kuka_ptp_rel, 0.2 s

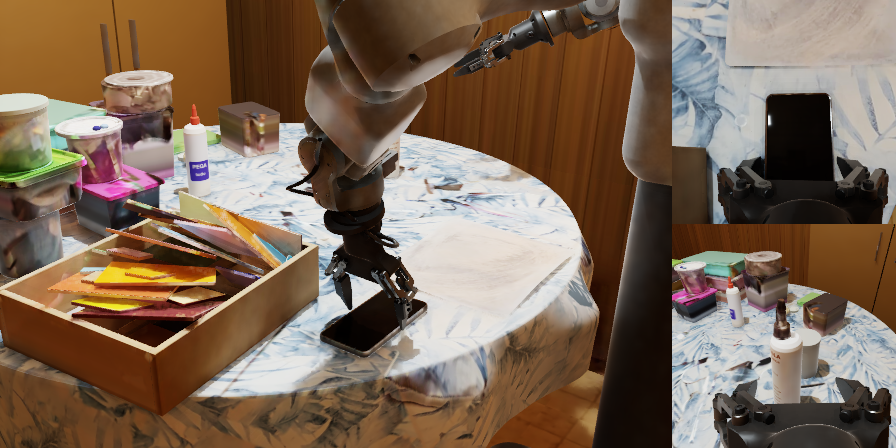R joints 45 -18 -100 108 68 -7 -15, 489 -417 231, 81 32 -49, 37 -93 1, 89. L joints -6 -30 77 -104 -16 27 41, 337 199 13, -2 -27 -96, -99 10 -1, 89. Camera -79 995 539, 47 -79 -40, -86 -52 0

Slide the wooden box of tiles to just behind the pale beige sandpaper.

R: GRIP(89.4)
L: PTP_REL {A1 -0.07, A2 0.04, A3 -0.09, A4 -0.04, A5 0.00, A6 0.03, A7 0.12}
L: GRIP(89.4)
